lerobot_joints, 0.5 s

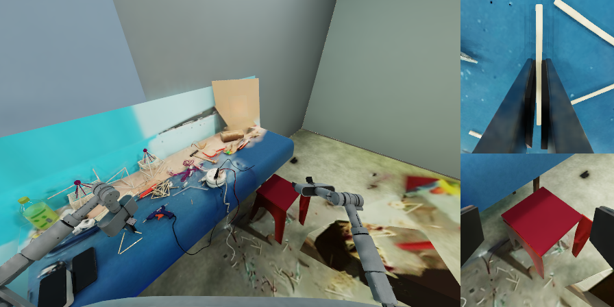R joints 116 -78 -88 -79 17 53 -8, 663 -391 89, 80 2 -60, 3 -100 1, 88. L joints -101 -56 114 -105 -36 99 75, 420 508 32, 1 0 -100, -97 23 -1, 4. Base. Camera 27 0 783, 81 3 -59, 1 -100 -2
{"right_j1.pos": 116.1, "right_j2.pos": -77.5, "right_j3.pos": -88.1, "right_j4.pos": -78.6, "right_j5.pos": 16.8, "right_j6.pos": 52.7, "right_j7.pos": -7.7, "right_grip.pos": 100, "left_j1.pos": -101.2, "left_j2.pos": -56.1, "left_j3.pos": 114.1, "left_j4.pos": -104.8, "left_j5.pos": -35.6, "left_j6.pos": 99.0, "left_j7.pos": 74.8, "left_grip.pos": 4, "forward.pos": 0.0, "left.pos": 0.0, "turn_left.pos": 0.0}

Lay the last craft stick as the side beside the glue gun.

{"right_j1.pos": 116.1, "right_j2.pos": -77.5, "right_j3.pos": -88.1, "right_j4.pos": -78.6, "right_j5.pos": 16.8, "right_j6.pos": 52.7, "right_j7.pos": -7.7, "right_grip.pos": 100, "left_j1.pos": -100.3, "left_j2.pos": -56.2, "left_j3.pos": 114.9, "left_j4.pos": -104.0, "left_j5.pos": -34.9, "left_j6.pos": 97.5, "left_j7.pos": 75.7, "left_grip.pos": 2, "forward.pos": 0.0, "left.pos": 0.0, "turn_left.pos": 0.0}
